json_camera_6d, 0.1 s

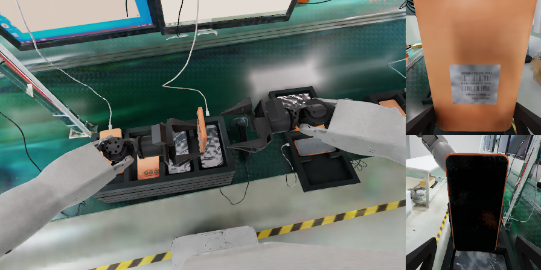R 64 -14 495, -99 17 -4, -17 -95 28, 81. L -15 14 543, 99 -13 7, 14 95 -29, 75. Base. Head -9 63. Camera 803, -1 -45 -89
{"right": {"position": [0.064, -0.014, 0.495], "rotation": [-0.005, -0.278, -0.960, -0.172, -0.946, 0.275], "gripper": 0.081}, "left": {"position": [-0.015, 0.014, 0.543], "rotation": [0.029, -0.297, -0.954, 0.143, 0.946, -0.290], "gripper": 0.075}, "base": [0.000, 0.000, 0.000], "head": [-0.150, 1.102]}

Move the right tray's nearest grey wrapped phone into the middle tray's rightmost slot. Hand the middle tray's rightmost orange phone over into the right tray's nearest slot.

{"right": {"position": [0.056, -0.013, 0.488], "rotation": [0.014, -0.285, -0.959, -0.152, -0.948, 0.279], "gripper": 0.081}, "left": {"position": [-0.015, 0.014, 0.543], "rotation": [0.029, -0.297, -0.954, 0.143, 0.946, -0.290], "gripper": 0.035}, "base": [0.000, 0.000, -0.001], "head": [-0.150, 1.102]}
